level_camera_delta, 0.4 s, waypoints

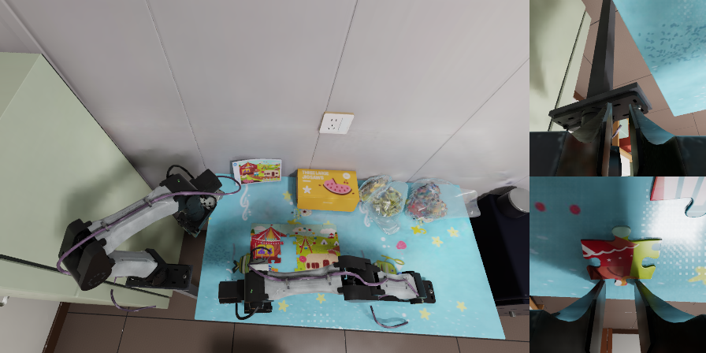R -15 988 46, 1 100 0, 100 -1 3, 28. L -223 885 267, 0 100 0, 86 0 -52, 16. Camera 1001, 0 88 47, 100 -1 0

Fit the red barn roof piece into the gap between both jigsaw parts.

R500499499500501500472 L500500500500500500499
